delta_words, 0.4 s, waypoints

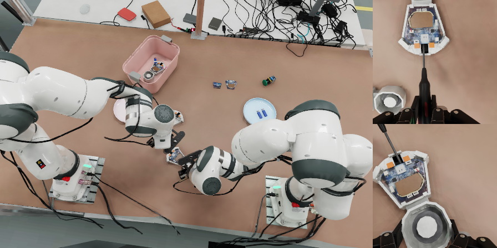R 30 1110 257, -20 89 41, 90 0 44, 66. L -118 1022 370, -14 99 8, -63 -2 -78, 21. Camera 1122, 1 91 41, 100 -2 0

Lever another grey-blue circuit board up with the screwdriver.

R right 2 down 2 near 1 tipaway 0 close 40 L left 10 down 8 away 6 tipnear 6 tipright 7 close 21
